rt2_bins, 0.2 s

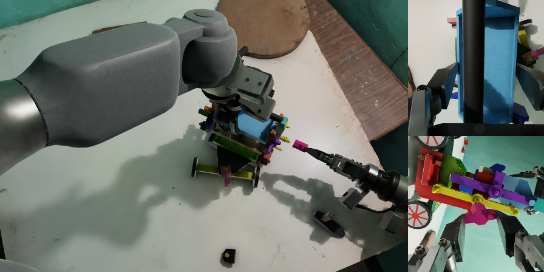R 447 -76 123, 38 93 0, -37 15 92, 38. L 484 73 200, 7 -31 -95, -90 39 -19, 65. Camera 183 140 922, 33 2 -94, 6 -100 0

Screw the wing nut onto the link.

0 128 129 128 132 127 130 255 128 128 128 128 128 128 185
